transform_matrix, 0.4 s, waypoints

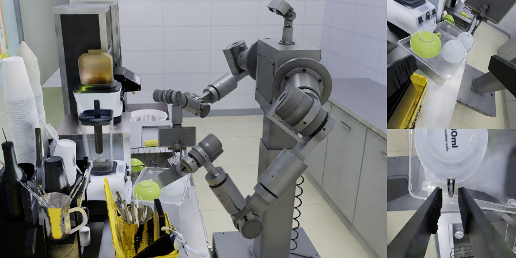R 414 52 418, 1 14 -99, 100 -5 1, 20. L 441 371 526, 11 -84 -52, -89 -31 32, 95. Camera 507 1716 1192, -9 -93 -34, -100 10 0
right matrix: 0.045 0.999 0.013 0.414 0.989 -0.047 0.138 0.052 0.138 0.006 -0.990 0.418; gripper: 0.020
left matrix: 0.435 -0.894 0.107 0.441 -0.435 -0.313 -0.844 0.371 0.788 0.321 -0.525 0.526; gripper: 0.095

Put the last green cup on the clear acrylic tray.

right matrix: 0.098 0.995 0.027 0.418 0.982 -0.101 0.158 0.003 0.160 0.011 -0.987 0.473
left matrix: 0.435 -0.894 0.106 0.442 -0.435 -0.312 -0.845 0.371 0.788 0.321 -0.525 0.526; gripper: 0.096
